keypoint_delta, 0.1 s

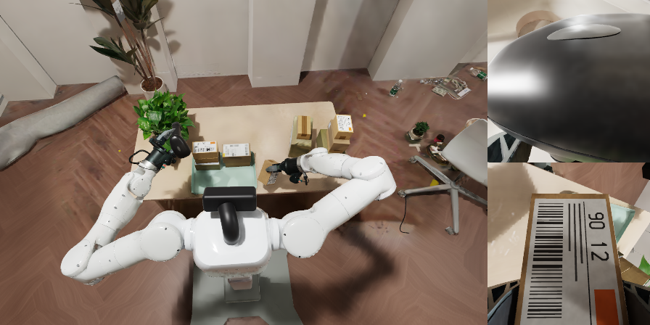R 119 1121 602, -73 65 20, -67 -64 -39, 66. L -298 894 639, 54 -8 84, 40 90 -18, 50. Camera 1256, -1 87 49, 100 2 0

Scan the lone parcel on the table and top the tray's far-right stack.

R475479499481484474532529534 L500500500482460508519540492
